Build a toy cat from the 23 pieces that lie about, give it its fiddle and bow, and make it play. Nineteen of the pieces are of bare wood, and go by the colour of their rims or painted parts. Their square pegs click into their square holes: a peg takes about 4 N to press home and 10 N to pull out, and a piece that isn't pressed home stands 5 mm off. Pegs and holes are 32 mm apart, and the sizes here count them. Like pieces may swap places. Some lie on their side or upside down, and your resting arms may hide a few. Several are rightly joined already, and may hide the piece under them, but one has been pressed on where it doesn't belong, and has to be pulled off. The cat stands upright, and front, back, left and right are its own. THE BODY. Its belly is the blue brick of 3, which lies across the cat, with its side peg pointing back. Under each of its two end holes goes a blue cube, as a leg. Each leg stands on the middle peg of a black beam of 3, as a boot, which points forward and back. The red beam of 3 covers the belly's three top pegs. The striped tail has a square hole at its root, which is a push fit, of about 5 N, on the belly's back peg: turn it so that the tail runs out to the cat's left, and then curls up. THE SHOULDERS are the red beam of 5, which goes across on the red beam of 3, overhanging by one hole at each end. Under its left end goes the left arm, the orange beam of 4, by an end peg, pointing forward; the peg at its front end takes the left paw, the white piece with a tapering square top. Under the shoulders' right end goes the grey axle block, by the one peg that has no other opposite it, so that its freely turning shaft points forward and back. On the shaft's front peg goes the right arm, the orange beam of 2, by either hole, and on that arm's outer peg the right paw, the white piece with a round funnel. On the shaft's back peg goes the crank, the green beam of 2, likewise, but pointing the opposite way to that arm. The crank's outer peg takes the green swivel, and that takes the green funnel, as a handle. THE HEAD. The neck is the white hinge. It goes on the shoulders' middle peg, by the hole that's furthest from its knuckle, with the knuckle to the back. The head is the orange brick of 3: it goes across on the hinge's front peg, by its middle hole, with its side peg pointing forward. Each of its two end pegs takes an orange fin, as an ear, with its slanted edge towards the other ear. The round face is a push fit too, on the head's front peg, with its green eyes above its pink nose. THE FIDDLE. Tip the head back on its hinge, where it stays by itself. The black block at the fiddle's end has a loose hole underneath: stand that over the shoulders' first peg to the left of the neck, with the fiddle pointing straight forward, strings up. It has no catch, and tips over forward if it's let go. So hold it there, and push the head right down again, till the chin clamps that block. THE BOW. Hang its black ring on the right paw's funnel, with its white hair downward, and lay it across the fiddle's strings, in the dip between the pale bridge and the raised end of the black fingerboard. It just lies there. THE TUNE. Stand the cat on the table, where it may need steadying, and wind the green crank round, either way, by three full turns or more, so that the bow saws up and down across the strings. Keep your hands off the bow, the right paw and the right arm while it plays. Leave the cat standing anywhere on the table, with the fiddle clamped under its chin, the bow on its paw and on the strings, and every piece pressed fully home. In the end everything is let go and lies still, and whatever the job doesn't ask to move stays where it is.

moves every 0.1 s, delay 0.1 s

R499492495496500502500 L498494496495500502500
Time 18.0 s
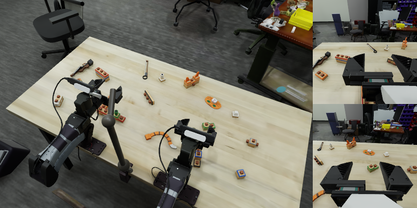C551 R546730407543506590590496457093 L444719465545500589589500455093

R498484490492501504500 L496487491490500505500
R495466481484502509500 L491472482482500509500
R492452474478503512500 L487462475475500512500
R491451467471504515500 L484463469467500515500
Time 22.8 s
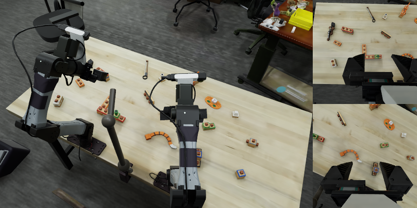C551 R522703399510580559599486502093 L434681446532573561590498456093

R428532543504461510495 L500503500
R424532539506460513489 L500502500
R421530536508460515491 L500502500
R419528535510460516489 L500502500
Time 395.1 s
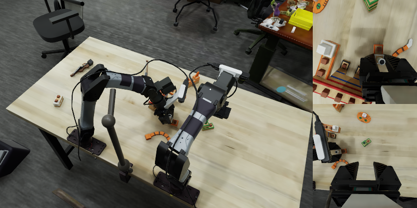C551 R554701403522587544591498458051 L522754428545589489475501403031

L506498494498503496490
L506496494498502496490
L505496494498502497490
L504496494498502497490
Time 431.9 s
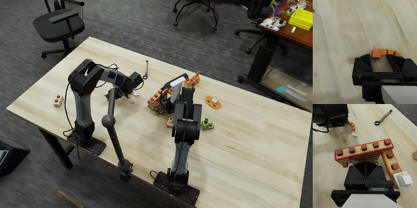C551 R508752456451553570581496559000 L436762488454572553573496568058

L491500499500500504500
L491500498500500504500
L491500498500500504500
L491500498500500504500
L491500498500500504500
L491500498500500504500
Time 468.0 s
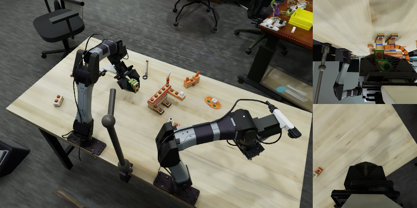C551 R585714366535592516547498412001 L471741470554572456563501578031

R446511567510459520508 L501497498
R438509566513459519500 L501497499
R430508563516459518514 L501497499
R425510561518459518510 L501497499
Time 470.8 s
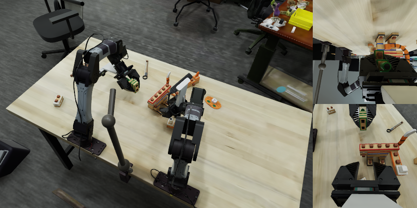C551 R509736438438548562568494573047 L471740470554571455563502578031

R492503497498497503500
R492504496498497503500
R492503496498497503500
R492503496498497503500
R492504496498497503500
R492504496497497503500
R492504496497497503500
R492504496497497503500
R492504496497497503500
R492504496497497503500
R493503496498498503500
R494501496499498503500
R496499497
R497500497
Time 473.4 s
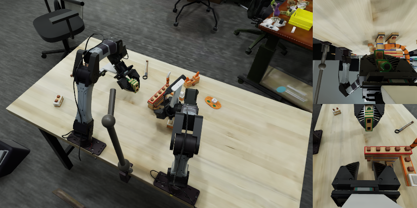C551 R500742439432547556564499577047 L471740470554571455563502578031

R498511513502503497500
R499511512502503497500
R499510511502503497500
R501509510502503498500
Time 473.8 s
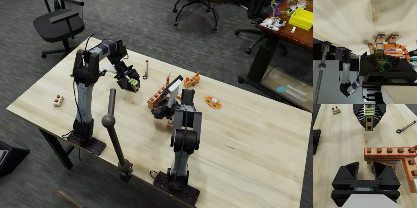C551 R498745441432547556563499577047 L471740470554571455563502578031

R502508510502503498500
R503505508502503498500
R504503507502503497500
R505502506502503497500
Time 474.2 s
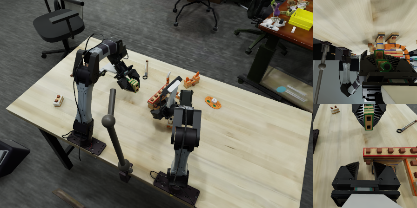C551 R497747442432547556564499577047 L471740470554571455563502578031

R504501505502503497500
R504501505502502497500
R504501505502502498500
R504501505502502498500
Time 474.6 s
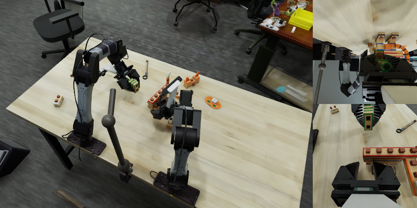C551 R497747442432547557564499577047 L471740470554571455563502578031

R504501505502502498500
R504501505502502498500
R504501505502502498500
R504501505502502498500
R504501504501502498500
R503501503
R502501502
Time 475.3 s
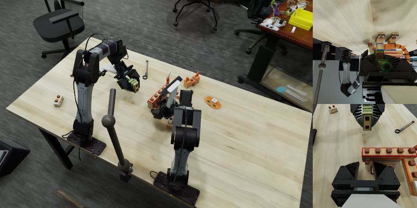C551 R498747443433547558565497576047 L471740470554571455563502578031

R502501501
hold
R501501500500501499460
R501501500500501499460
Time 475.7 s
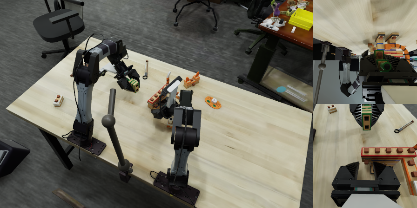C551 R498747444434547559565497576037 L471740470554571455563502578031

R501501500500500499472
R501501499499500500478
R501501499499500500478
R501501499499500500478
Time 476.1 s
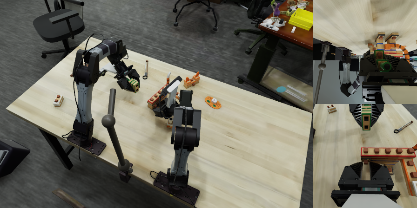C551 R498747444434547559565496576023 L471740470554571455563502578031

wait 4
R500501499499500500526
R500501499499500500526
R500501499499500500522
hold
hold
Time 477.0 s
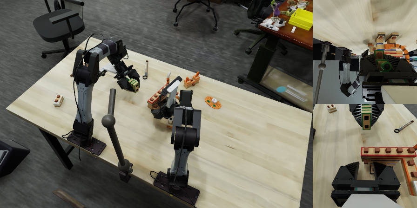C551 R498747443434547559565497576047 L471740470554571455563502578031

hold
R504494498
R507489496
R509482493
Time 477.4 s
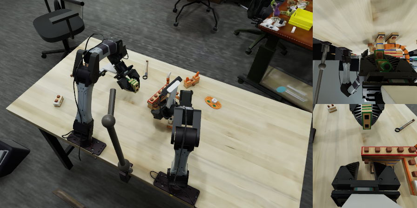C551 R498748443434548558565498576047 L471740470554571455563502578031

R511475493
R508470495505499500500
R504471496505498500500
R500479497504497501500
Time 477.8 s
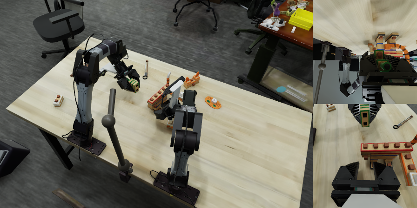C551 R502745441436550558567499575047 L471740470554571455563502578031

R499483499504497501500
R499485500504498501500
R499485501504498501500
R499484502505498501500
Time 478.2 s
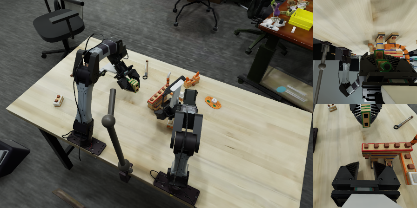C551 R502744439435551557566500575047 L471740470554571455563502578031

R499484502505498501500
R499484503505498501500
R499484503505498501500
R499483503505498501500
R499484503505499501500
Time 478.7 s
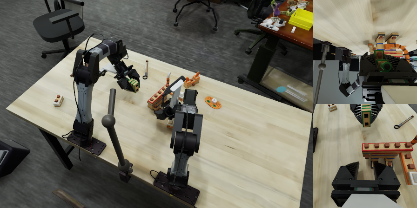C551 R502744439435551557566500575047 L471740470554571455563502578031

R499484503505499501500
R499484503505499501500
R499484503505499501500
R499484503505499501500
R499484503505499501500
R499485503505499501500
R499488503504499501500
R500493502
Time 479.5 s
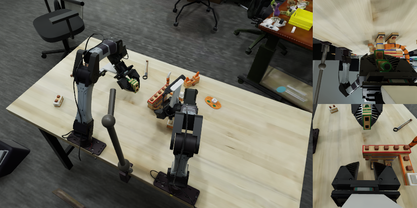C551 R502742440435549558565498576047 L471740470554571455563502578031

R500496502
R501497502
R501497502
R501497502
R500497502
R500497502
R500497502
R498501505501501500500
R496505507502502499500
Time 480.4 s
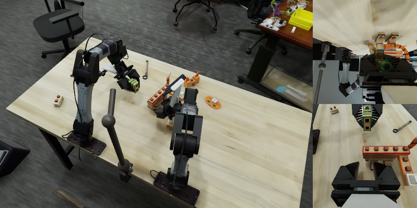C551 R502741440434548558565498576047 L471740470554571455563502578031

R494509509
R493515508
R493522506498502499500
R494527504496503499500
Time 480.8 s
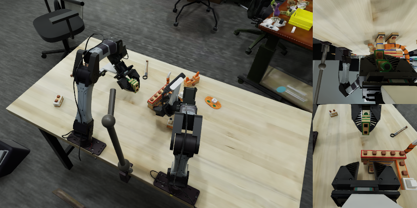C551 R500739443434545561565494576047 L471740470554571455563502578031

R495527503495503499500
R496525503496503499500
R497521502496502499500
R499519500496502499500
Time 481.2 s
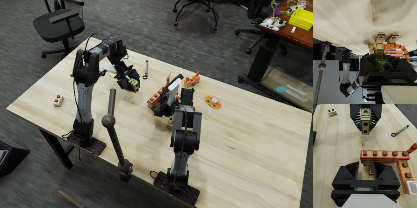C551 R499742444434545561566495575047 L471740470554571455563502578031

R499518498496502498500
R499517498496502498500
R499517497496502498500
R500517497496502499500
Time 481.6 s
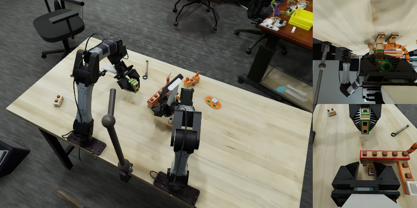C551 R498743445435545561566494575047 L471740470554571455563502578031

R500517497496502499500
R499517497496502499500
R499517497496502499500
R499517497496502499500
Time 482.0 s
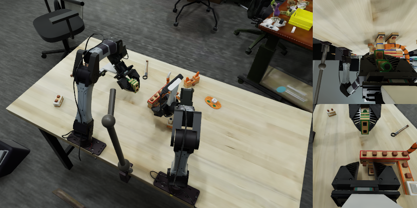C551 R498743445435545561566494575047 L471740470554571455563502578031

R500517497496502498500
R499517497496501498500
R499517496496501498500
R499517496496501498500
R499517497496501499500
R499517497496501499500
R499517496496501498500
R499517496496501498500
R499517496496501499500
R499517497496501499500
R499517496496501499500
R499517496496501498500
R499517496496501498500
R499517496496501499500
R499517496496501499500
R499517497496501499500
R499517496496501498500
R499517496496501498500
R499517496496501499500
R499517496496501499500
R499517496496501499500
R499517496496501498500
R499517496496501498500
R499515497496501499500
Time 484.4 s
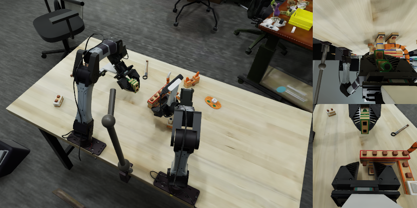C551 R498743445435545561566495575047 L471740470554571455563502578031

R500513498497501499500
R500513498497501499500
R500513498497501499500
R500512498497501499500
R500512497497501499500
R500512497497501499500
R500512497497501499500
R500512497497501499500
R500512497497501499500
R500511498497501499500
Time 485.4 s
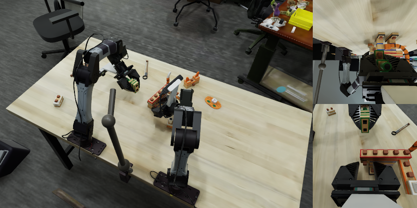C551 R498745444435546561567496575047 L471740470554571455563502578031

R500507500
R500503501
R500501501
R499500500500500499460
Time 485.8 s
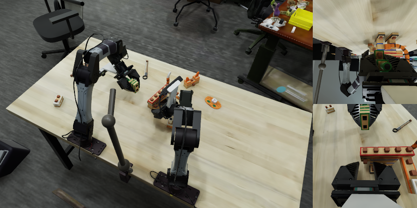C551 R498747444436547560567497574047 L471740470554571455563502578031

R499500500500500499460
R499500500500500500472
R500500500500500500488
R500500500500500500488
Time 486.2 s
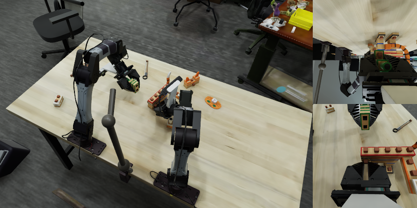C551 R498747444436548560567496574013 L471740470554571455563502578031

R500500500500500500488
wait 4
L504508498499498501490
L507516495498497502490
L514522490499499501490
L520522485501501499490
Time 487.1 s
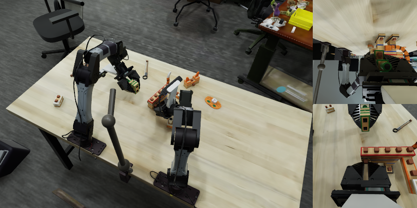C551 R498747444436548560567496574013 L472744468553571454562504578031

L523516486503501498490
L522510489503500498490
L518502495504498497490
L515498497504497497490
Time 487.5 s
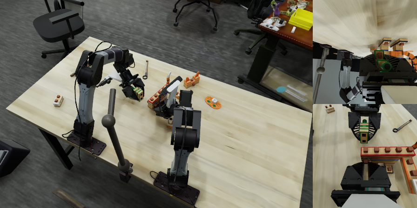C551 R498747444436548560567496574013 L478751463551571451565505576031

L512496497503497498490
L510495497503497498490
L508493498503498498490
L505493498502498498490
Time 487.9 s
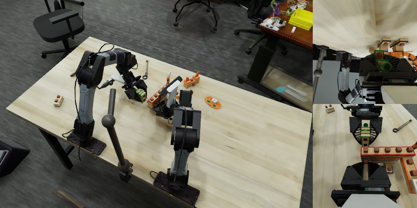C551 R498747444436548560567496574013 L480752462552571452564504576031

L503492500502498498490
L502492499502498498490
L502491499502498498490
L502491499502498498490
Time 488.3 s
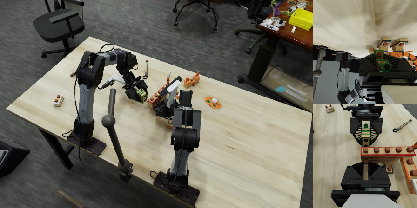C551 R498747444436548560567496574013 L481752462552571453564504577031

L502491499502499498490
L502491499
L502492499
L502492499
L502492499
L502492499
L502492499
L502492499
L501495499
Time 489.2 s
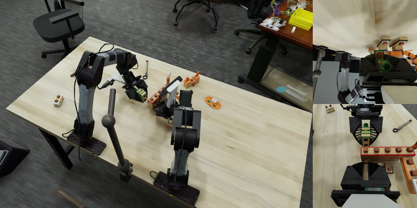C551 R498747444436548560567496574013 L481751462553571454564502577031

L501498499
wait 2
L502501498
L504500496
L506500495500499501490
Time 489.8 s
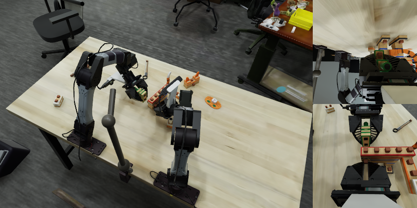C551 R498747444436548560567496574013 L481750462553571455564502577031

L507499495
L507498497
L506498498501499501490
L506499498
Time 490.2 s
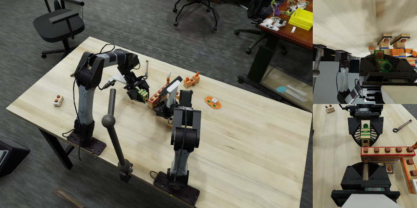C551 R498747444436548560567496574013 L484749460553572455563502577031

L506499497
L504500498
hold
hold
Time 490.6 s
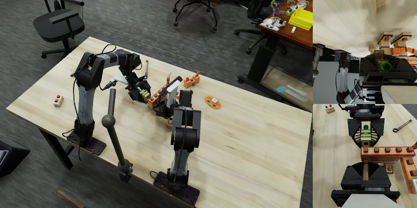C551 R498747444436548560567496574013 L485749458553572455563502577031

hold
hold
hold
hold
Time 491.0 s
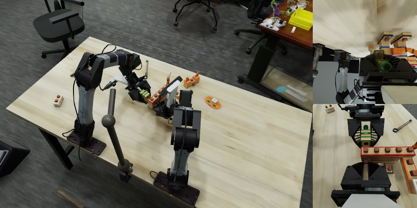C551 R498747444436548560567496574013 L485749458553572455563502578031

hold
hold
hold
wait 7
L499500498
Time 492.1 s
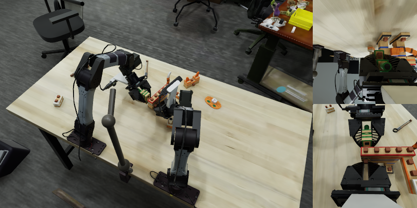C551 R498747444436548560567496574013 L486749459553572456563501578031

L499500498
L499500498
L499500498
L499500498
L499500498
L499500498
L499500499
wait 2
L501500498500501501490
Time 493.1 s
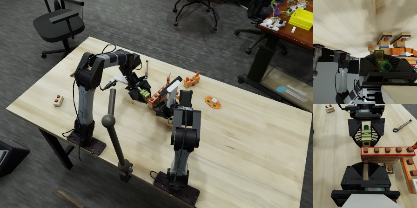C551 R498747444436548560567496574013 L485749459553572456563502578031

L502500496
L503500495500502501490
L505499494
L505498494
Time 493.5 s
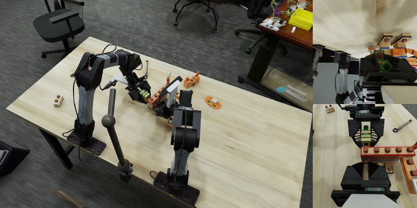C551 R498747444436548560567496574013 L485750459551574456563502577031

L505497494
L506497495
L506496495
L506496495499502498490
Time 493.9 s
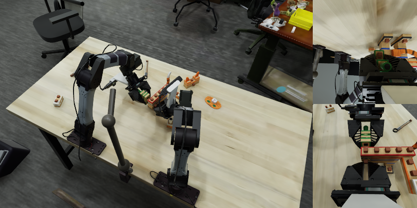C551 R498747444436548560567496574013 L485750458550575456564503577031

L506496495499502498490
L506496495499502498490
L506496495499502498490
L506496495499502498490
L506496495499502497490
L506496495499502497490
L506496495499502497490
L506496495499502497490
L506496495499502497490
L506496495499501498490
L503497501501500498490
L501497506503500499490
L502495506503500499490
L503493506503500498490
L503492506503500497490
L504491506502499497490
L504490505502499496490
L505488505502499496490
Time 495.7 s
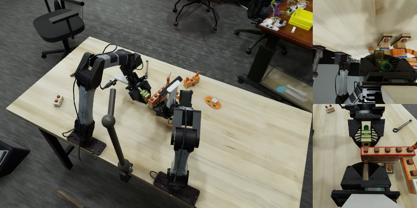C551 R498747444436548560567496574013 L485749459550575457564502577031

L505489503501499495490
L506489502501500495490
L503494501500500498490
L501499499500500500490
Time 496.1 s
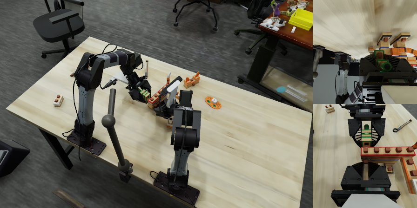C551 R498747444436548560567496574013 L485749459550575457564502577031

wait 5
L496500502501500501490
L492501505502499503490
L490502503501499503490
L489502501500499504490
L488503499499499505490
L488503499499499505490
L487504498499499505490
L486504496498499505490
L487503496498500505490
L487503495497500505490
L493501501500499502490
L499499506502499499490
L498499505
L498499505
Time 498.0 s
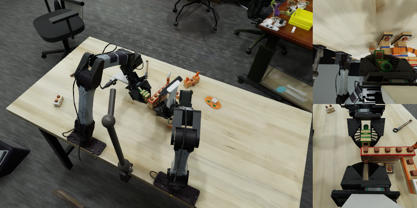C551 R498747444436548560567497574013 L485749458549575456564502577031

L497499506
L496499506
L496499506
L496499506
L496499506
L496499506
L496500506
L497500505
L498500504
L498500504
L498500504
L498500504
L498500504
L498500504
L498500504
L498500504
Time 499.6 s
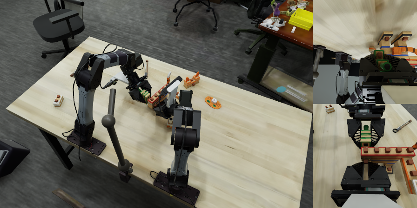C551 R498747444436547560567496574013 L485748458550575457564501577031

L499500503
hold
L500503501
L500504500
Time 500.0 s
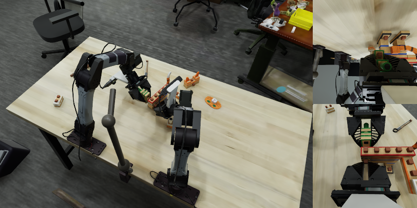C551 R498747444436548560567496574013 L485747459551575458564500577031

L500504500
L499504500
L499504500
L497504503500499501490
L495504505
L494504508500497501490
L493504508499497501490
L496505504
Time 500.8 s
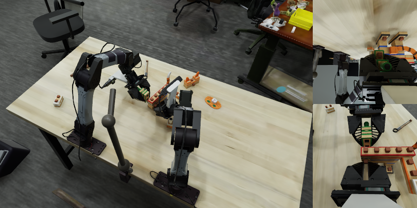C551 R498747444436548560567496574013 L484747461552575459562500578031

L499505500498500500490
L501506496
L502506495497502500490
L502507494497502500490
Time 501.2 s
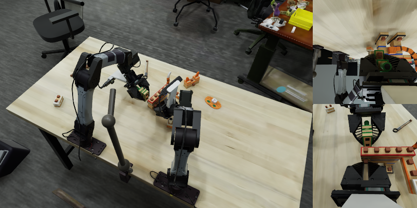C551 R498747444436548560567496574013 L484747461553574459561500579031

L502507494496502500490
L501508495496502501490
L500509495497501502490
L500509495497501502490
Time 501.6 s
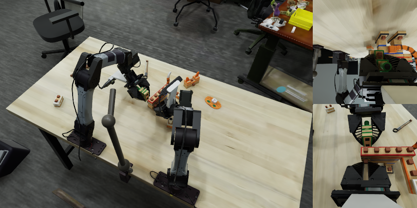C551 R498747444436548560567496574013 L484747461554573459562499579031

L500509496497501502490
L499509496497501502490
L499509496497501502490
L500510496497501502490
L500510496497501503490
L500510496497501503490
L499510496497501503490
L499510497497501503490
L499510497497501503490
L499510497497501503490
L499510497497501503490
L499510497497501503490
L499509497497501503490
L499508498497500502490
L499505499
